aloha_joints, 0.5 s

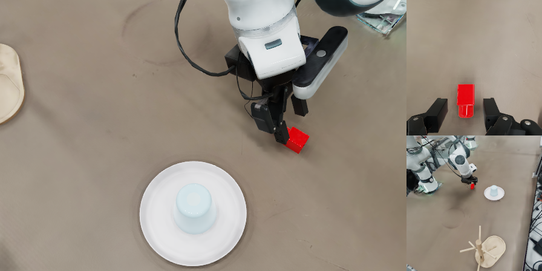R joints -15 10 22 -143 37 143 -127, 434 126 64, -9 41 -91, 98 20 0, 48. Camera 760 255 636, -30 -34 -89, -74 67 -1
[-0.267, 0.169, 0.380, -2.498, 0.651, 2.499, -2.211, 0.76]

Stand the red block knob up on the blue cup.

[-0.257, 0.282, 0.411, -2.493, 0.683, 2.608, -2.240, 0.75]
